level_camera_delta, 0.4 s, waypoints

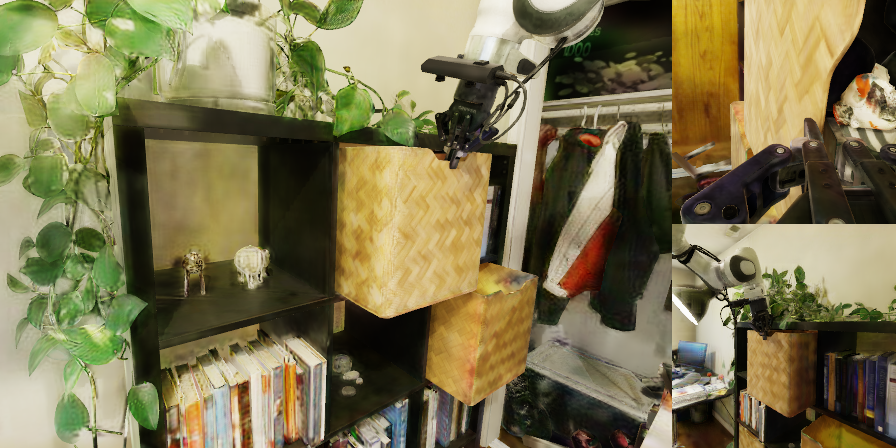R 231 -9 680, -17 96 24, -59 -29 75, 10. Camera 646, 1 18 98, 100 -3 0

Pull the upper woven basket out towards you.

R500500500500500500495
